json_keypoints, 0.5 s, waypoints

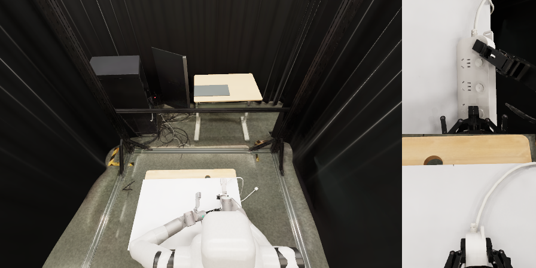R 433 -66 77, 54 0 -84, 0 -100 0, 31. L 330 -29 69, 35 -76 -54, 1 -58 82, 0. Camera -49 76 1352, 66 0 -75, -2 -100 -2
{"right": {"points": [367.9, -65.9, 177.6, 433.2, -40.2, 77.0, 433.2, -90.9, 76.8]}, "left": {"points": [288.5, 62.2, 134.0, 330.4, -35.2, 76.8, 330.2, -23.6, 60.5]}}

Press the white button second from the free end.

{"right": {"points": [367.0, -65.8, 175.9, 431.8, -55.8, 74.9, 431.8, -75.8, 74.9]}, "left": {"points": [288.4, 48.6, 134.2, 330.2, -49.0, 77.5, 330.1, -37.5, 61.1]}}
